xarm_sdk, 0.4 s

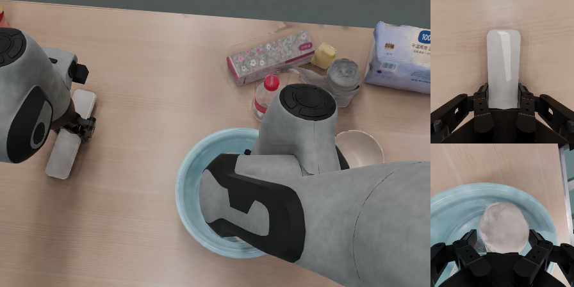R 286 -82 59, -26 10 -96, -89 36 27, 85. L 433 288 20, -1 1 -100, -18 -98 0, 43. Camera 142 -16 883, 31 2 -95, 6 -100 0
right.set_servo_cartesian([286.4, -82.0, 58.9, 164.1, -0.3, -112.0])
right.set_gripper_position(849)
left.set_servo_cartesian([433.3, 287.6, 20.2, -179.8, 0.4, -10.6])
left.set_gripper_position(432)

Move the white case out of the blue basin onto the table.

right.set_servo_cartesian([283.3, -80.9, 54.9, 163.9, -0.1, -111.0])
left.set_servo_cartesian([434.5, 286.2, 17.9, -179.9, -0.1, -10.5])
left.set_gripper_position(31)
